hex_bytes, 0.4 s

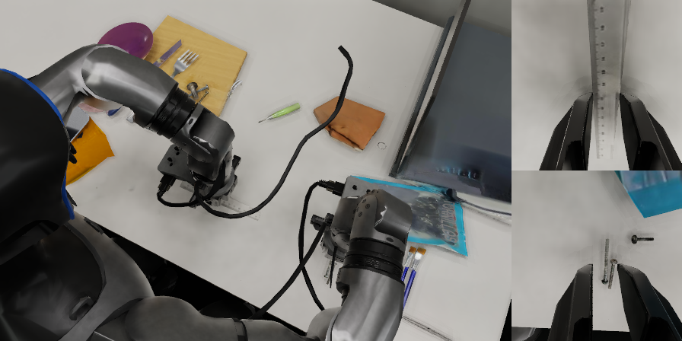R 123 714 132, -1 100 0, 94 1 -35, 18. L -64 744 229, -1 100 -1, 44 1 90, 19. Camera 756, 0 94 35, 100 0 0

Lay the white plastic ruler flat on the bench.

80C806836800800800CA3800800800800800800D48
